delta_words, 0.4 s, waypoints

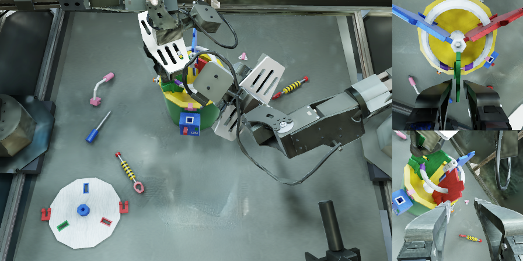R 52 579 391, -34 50 80, 55 -58 60, 31. L -71 641 444, 2 100 -1, 44 -1 -90, 17. Camera 836, -1 90 44, 100 1 0

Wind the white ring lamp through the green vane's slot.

R right 9 up 3 away 14 tipnear 4 ccw 25 tipright 7 close 1 L right 0 open 1
